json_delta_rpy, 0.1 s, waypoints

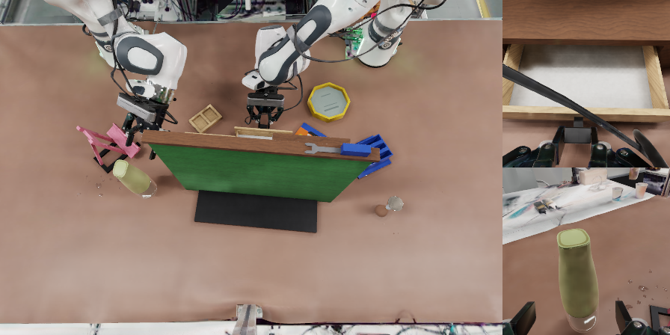R 515 -328 193, 71 -40 -57, -49 -87 -1, 85. L 343 61 30, 51 -4 -86, -8 -100 0, 28. Camera 870 30 1042, -34 -1 -94, 0 100 -2

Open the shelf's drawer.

{"right": {"position": {"x": 0.0, "y": 0.0, "z": 0.9}, "rotation": {"roll": 0.3, "pitch": 0.0, "yaw": 0.0}}, "left": {"position": {"x": -43.4, "y": 4.8, "z": 0.1}, "rotation": {"roll": 0.0, "pitch": 0.9, "yaw": -0.5}, "grip": 0.00}}
